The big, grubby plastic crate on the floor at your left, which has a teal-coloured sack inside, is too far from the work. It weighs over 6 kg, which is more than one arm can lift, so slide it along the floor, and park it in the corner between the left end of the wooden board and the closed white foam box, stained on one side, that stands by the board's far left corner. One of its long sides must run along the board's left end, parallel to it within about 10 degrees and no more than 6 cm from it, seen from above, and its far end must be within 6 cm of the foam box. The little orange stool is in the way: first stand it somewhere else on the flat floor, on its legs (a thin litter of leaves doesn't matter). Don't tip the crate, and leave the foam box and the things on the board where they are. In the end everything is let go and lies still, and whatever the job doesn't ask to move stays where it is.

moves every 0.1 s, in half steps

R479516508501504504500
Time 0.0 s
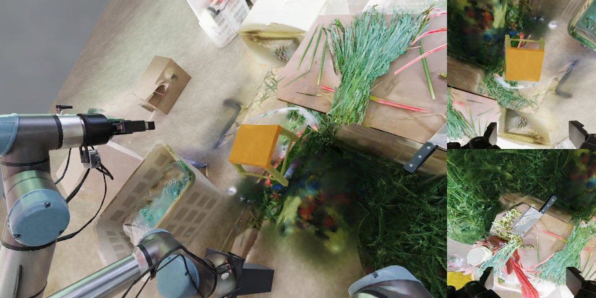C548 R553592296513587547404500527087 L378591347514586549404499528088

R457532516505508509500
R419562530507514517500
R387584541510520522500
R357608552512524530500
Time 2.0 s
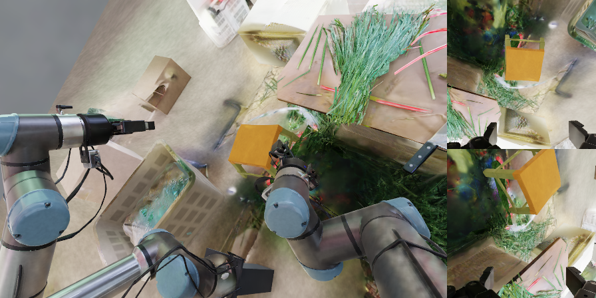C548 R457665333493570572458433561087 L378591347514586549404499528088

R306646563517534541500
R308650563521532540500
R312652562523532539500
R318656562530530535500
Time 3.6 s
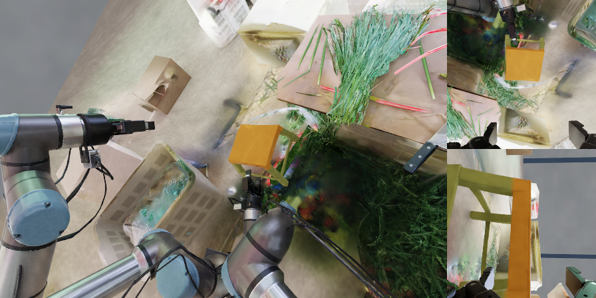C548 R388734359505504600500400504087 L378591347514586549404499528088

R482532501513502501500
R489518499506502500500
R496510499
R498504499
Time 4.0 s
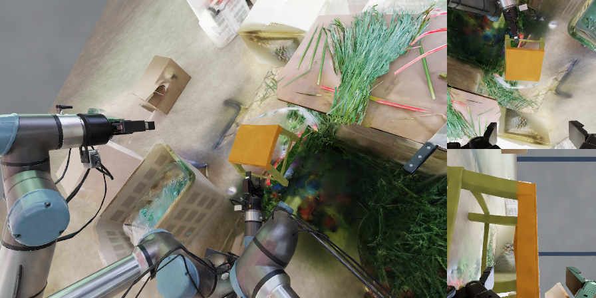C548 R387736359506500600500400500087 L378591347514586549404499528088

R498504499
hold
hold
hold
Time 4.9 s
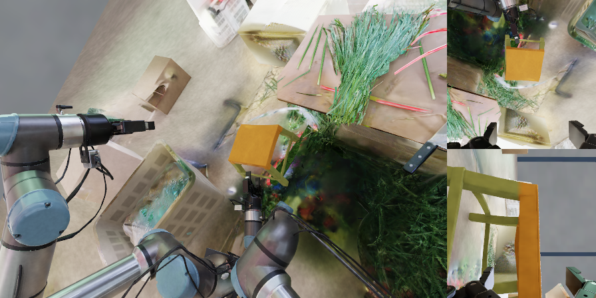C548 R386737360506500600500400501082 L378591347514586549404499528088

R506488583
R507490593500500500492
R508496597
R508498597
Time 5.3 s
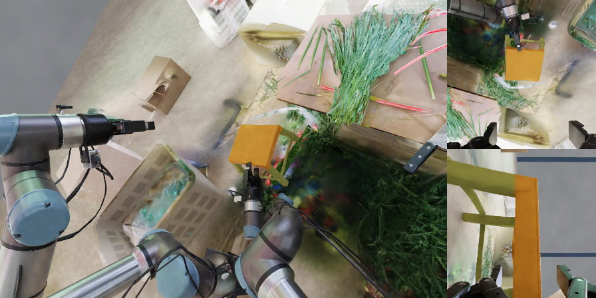C548 R387735371506500600500400500069 L378591347514586549404499528088

R507498595
R508498583
R506498569
R505500548
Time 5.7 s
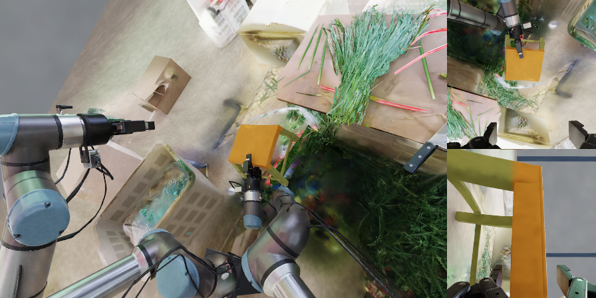C548 R388735380506501600500400501069 L378591347514586549404499528088

R504500530
R503500518
R503500510
R502500506
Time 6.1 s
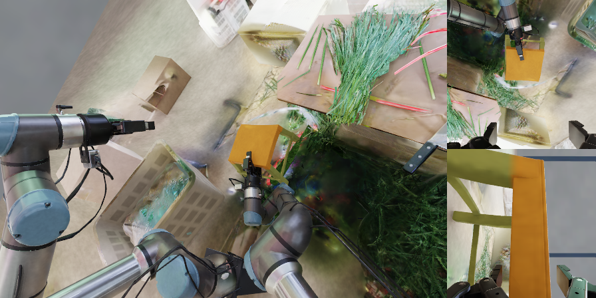C548 R388735383506501600500400501069 L378591347514586549404499528088

R501500504
hold
hold
hold
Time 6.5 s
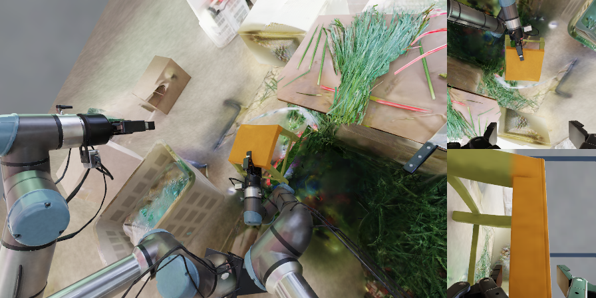C548 R388735384506501600500400501069 L378591347514586549404499528088

R500500500500500500460
R500500500500500500460
R500500500500500500460
hold
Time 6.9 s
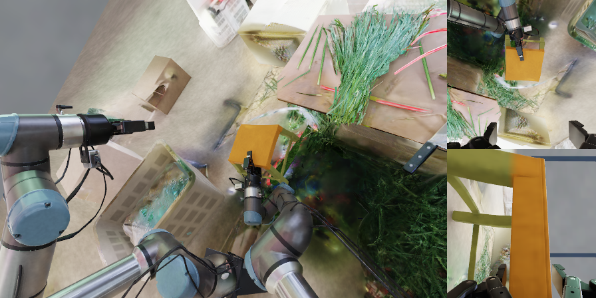C548 R388735384506501600500400501053 L378591347514586549404499528088

R500500500500500500460
R500498500502500499460
R500498500502500499460
R500498500502500499460
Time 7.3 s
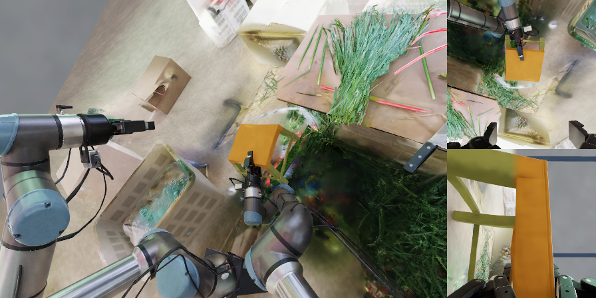C548 R388735384506500600500400500046 L378591347514586549404499528088

hold
hold
hold
hold
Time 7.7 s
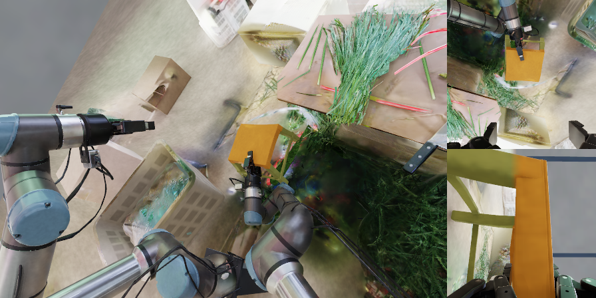C548 R388735384506500600499400500046 L378591347514586549404499528088

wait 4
R500476500 L475508499498498501500
R500450500 L449516497494498502500
R500412500 L405528495490496501500
R498380501 L370540494486494502500
R509376487501496502490 L334552491482492503500
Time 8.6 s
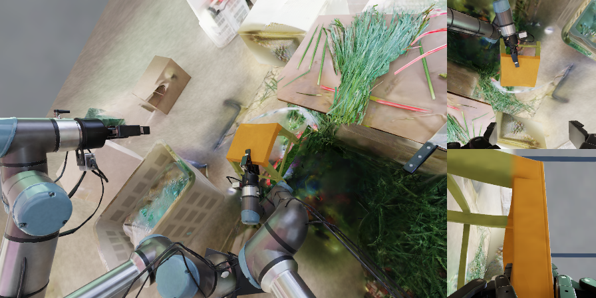C548 R388727383506500600499400500043 L369593346512588546404499526088

R522380473501492502460 L308560488480490501500
R548410441501482502460 L291564487478488502500
R571438412500472500460 L280568485478488502500
R592462388500464500461 L276566484478488502500
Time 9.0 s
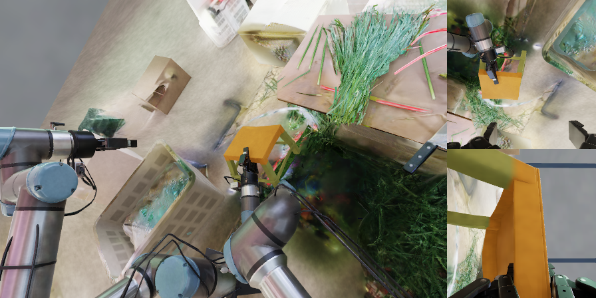C548 R393717378500500600500400500038 L345601345509592539402500522088

R603476370500460500462 L272568485478488502500
R609484360500456500462 L272568484478488502500
R611486354500456500463 L272568484478488502500
R608488348500456500490 L272568484476488502500
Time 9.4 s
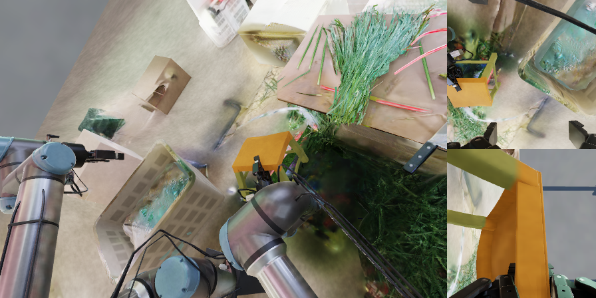C548 R406715362482500598500400500036 L318609344506595530401501517088

R605490345500456500490 L272568484476488502500
R602490342500458500490 L272568484476488502500
R599490340500458500490 L269570482476488502500
R592494351500462500490 L269570482476488502500
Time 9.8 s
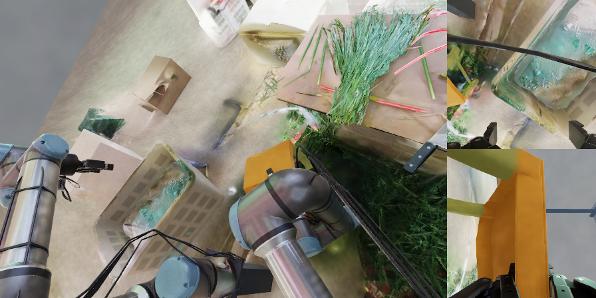C548 R418714344465500594500400500034 L290617343504598521401501512088

R584500361500464500490 L269570482476488502500
R565522389500472500490 L271572482478488502500
R550538416500478500490 L272574479478486504500
R530560444500486500490 L276578476482482503500
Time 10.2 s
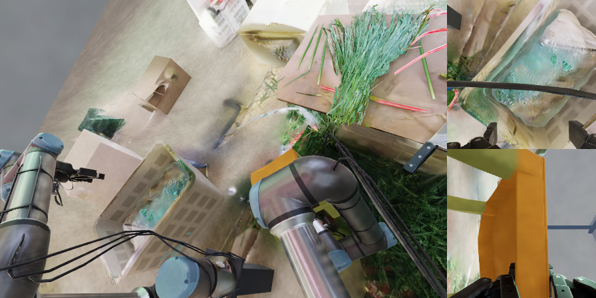C548 R427716330453500588500400499034 L263626341502599511400501506088

R518578466500492500490 L279582471484480502500
R510584483 L281586466486476502500
R500500500500500500490 L500500500500500500500
R500500500 L500500500500500500500
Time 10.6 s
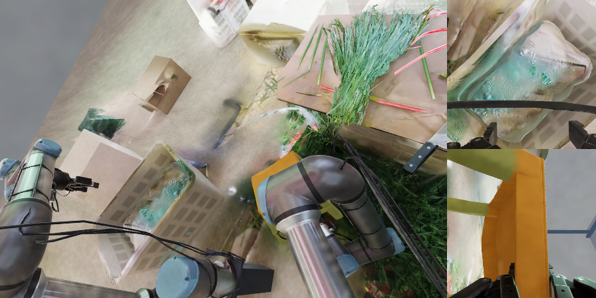C548 R428718327451498587500400498034 L243633338501600506400501499088

R499490502 L539486506
R499490502 L523492502
R499490502 L508498500
R498492501 L504498499
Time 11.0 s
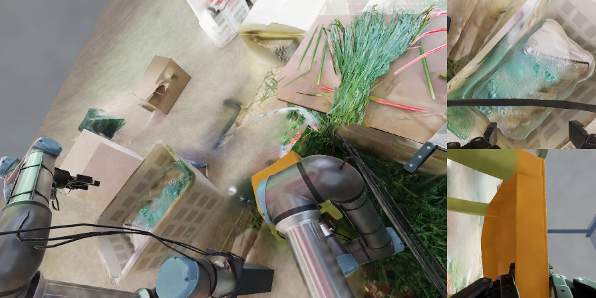C548 R428717327451498587500400498034 L246632339501600507400501501088

R500494500
R500496500
hold
hold
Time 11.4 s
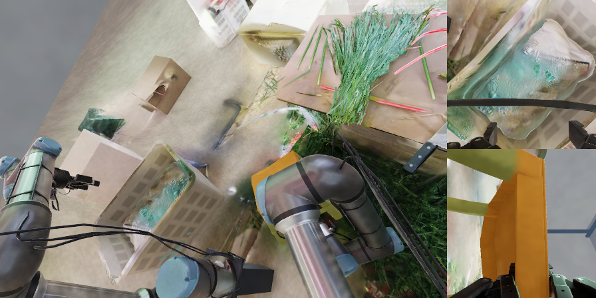C548 R428716327451498587500400498034 L247632339501600507400501501088

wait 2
R503506489 L480514495500496500500
R504512476498502499490 L458526489500490500500
R507518465496504499490 L419546478502482501500
R509524456496506499490 L388562468502474501500
R510526454496506499490 L361576461502468501500
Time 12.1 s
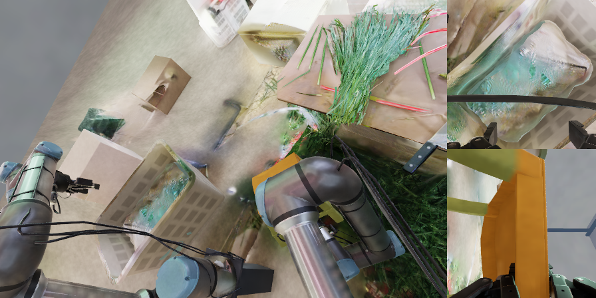C548 R429717324453498588500400498034 L239636337500600508400501495088

R510528452496506499490 L345588455502464501500
R510530452498506499490 L333594450502462501500
R510532452498506501490 L326598448505460503500
R510532454498506501490 L324600447505460503500
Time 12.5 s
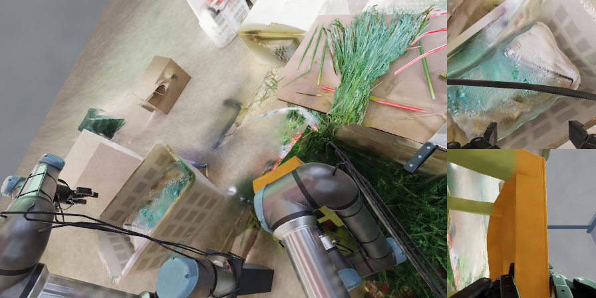C548 R430720318455499589500400499034 L220647331499600509402500480088

R509534456498508501490 L322600447505460503500
R509536456498508501490 L322602447505460503500
R507536459498508501490 L322602447502458501500
R506536461498506499490 L321602445502458501500
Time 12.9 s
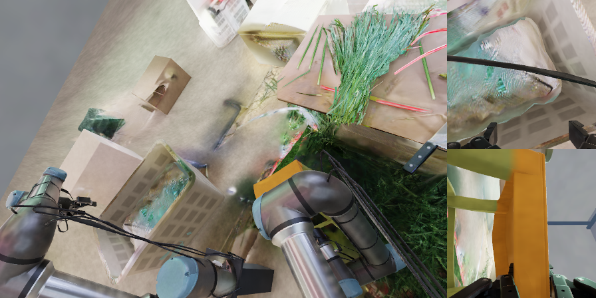C548 R431723313458499591500400499035 L199659325496599510407500464088

R506534463498506499490 L321602445502458501500
R506534467 L321602445503458503500
R504532470498504499490 L321602445503460503500
R505530472498504501490 L330598447503462503500
